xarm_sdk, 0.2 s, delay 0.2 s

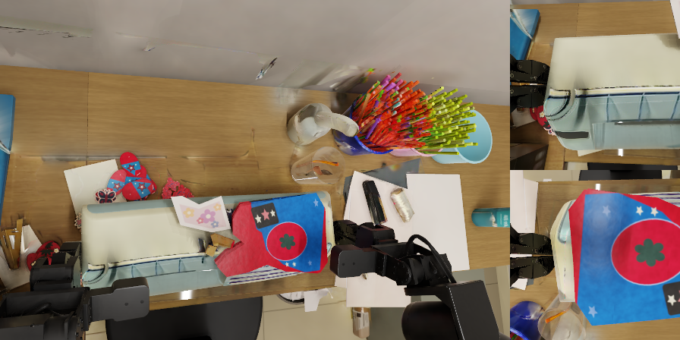R 271 -237 127, 25 7 -97, 97 -1 25, 0. L 262 293 126, 31 -5 -95, -95 -1 -31, 0. Camera 316 197 842, 12 -33 -94, -4 -94 32
right.set_servo_cartesian([271.2, -237.2, 126.7, 165.7, -3.9, 90.4])
right.set_gripper_position(0)
left.set_servo_cartesian([262.1, 293.4, 126.4, -161.9, -2.9, -90.5])
left.set_gripper_position(0)

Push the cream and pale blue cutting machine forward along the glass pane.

right.set_servo_cartesian([264.9, -217.5, 139.7, 164.5, -7.2, 93.8])
right.set_gripper_position(3)
left.set_servo_cartesian([262.8, 248.9, 136.8, -160.1, -6.0, -93.1])
